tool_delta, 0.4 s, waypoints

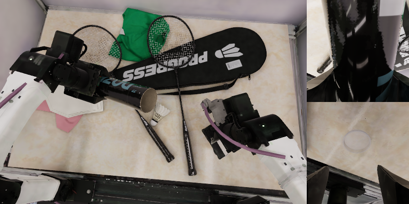R 238 674 33, -5 100 6, 87 2 50, 78. L -164 609 212, 18 96 20, 29 -24 93, 62. Camera 776, -1 97 26, 100 1 0

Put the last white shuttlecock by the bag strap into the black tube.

R478506513501495479501 L499504493495500504459
